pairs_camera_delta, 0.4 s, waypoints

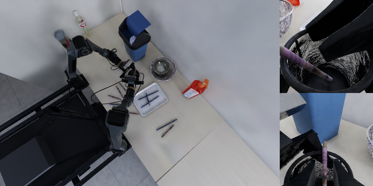R -42 -144 868, 14 -84 53, 99 14 -5, 25. L -55 -138 912, 72 65 25, -61 76 -21, 86. Camera 911, 0 -26 -97

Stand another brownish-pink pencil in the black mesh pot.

R: position x=+78 y=+133 z=-46 rotation rx=-19.9 ry=+4.2 rz=+11.2 grip=+1 | L: position x=+0 y=+0 z=+0 grip=-16
